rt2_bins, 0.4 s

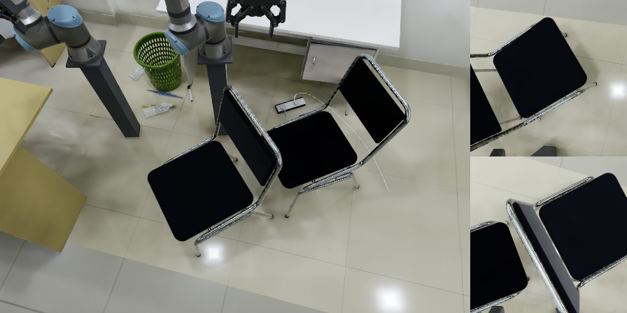R -455 -459 511, -17 7 -98, -4 100 7, 87. L -440 189 515, -18 -34 -92, 1 94 -35, 87. Camera -1128 -422 1146, 44 2 -90, -1 -100 -3

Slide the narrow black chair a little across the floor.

0 127 130 127 127 128 126 0 129 125 128 127 128 130 2
